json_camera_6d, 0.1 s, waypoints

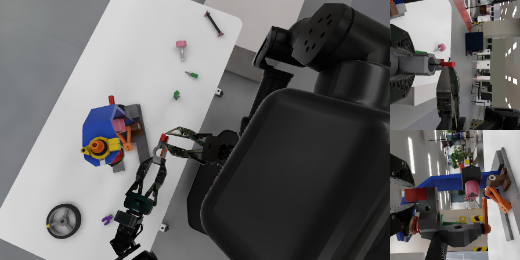R -87 26 741, -97 -25 8, -26 93 -24, 28. L -120 98 772, 33 -87 36, 94 33 -6, 26. Camera 958, 0 -18 -98
{"right": {"position": [-0.087, 0.026, 0.741], "rotation": [0.016, 0.255, 0.967, -0.259, 0.935, -0.242], "gripper": 0.028}, "left": {"position": [-0.120, 0.098, 0.772], "rotation": [0.067, -0.361, -0.930, 0.942, 0.330, -0.060], "gripper": 0.026}}

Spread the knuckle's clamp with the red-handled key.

{"right": {"position": [-0.087, 0.026, 0.740], "rotation": [0.019, 0.252, 0.968, -0.273, 0.932, -0.237], "gripper": 0.028}, "left": {"position": [-0.121, 0.097, 0.772], "rotation": [0.069, -0.360, -0.931, 0.942, 0.330, -0.058], "gripper": 0.000}}
